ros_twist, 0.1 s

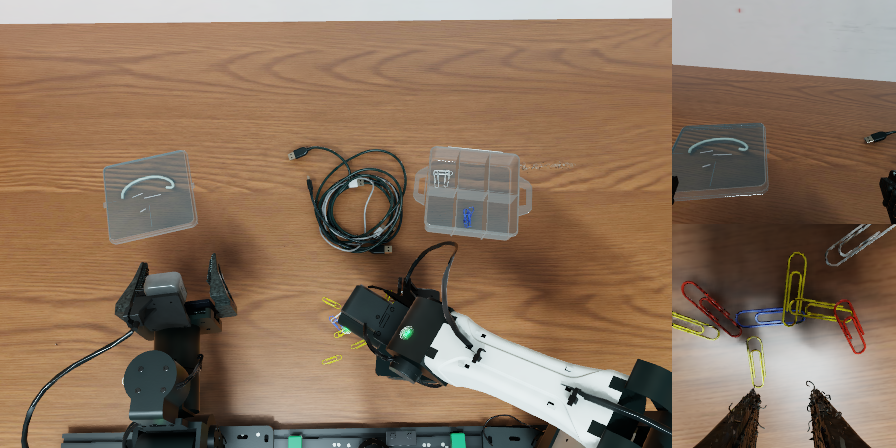R 129 -51 40, 1 -4 -100, -10 -99 4, 18. L 240 270 166, 99 11 -13, 12 -99 2, 86. Camera 41 30 897, 34 3 -94, 1 -100 -3

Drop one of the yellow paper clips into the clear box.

right_twist: {linear: {x: 0.000, y: 0.000, z: 0.000}, angular: {x: -0.03, y: 0.00, z: 0.01}}
right_gripper: {position: 0.018}
left_twist: {linear: {x: 0.000, y: 0.000, z: 0.000}, angular: {x: 0.00, y: 0.00, z: 0.00}}
left_gripper: {position: 0.086}
